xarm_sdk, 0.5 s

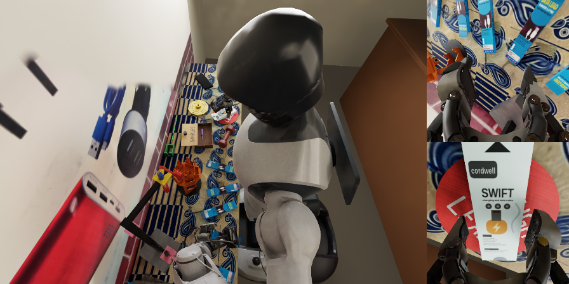R 180 -578 20, 15 10 -98, 56 -83 0, 80. L 192 200 160, -17 -56 -81, -29 81 -50, 59. Camera 168 380 1055, 5 -57 -82, -100 -9 0
right.set_servo_cartesian([179.6, -577.9, 20.0, -179.9, -10.3, 34.2])
right.set_gripper_position(562)
left.set_servo_cartesian([191.6, 199.9, 160.1, -148.3, -17.7, -170.8])
left.set_gripper_position(418)

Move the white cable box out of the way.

right.set_servo_cartesian([179.6, -577.9, 19.9, -179.9, -10.2, 34.2])
right.set_gripper_position(563)
left.set_servo_cartesian([158.5, 194.7, 113.8, -158.7, -16.5, -177.5])
left.set_gripper_position(423)
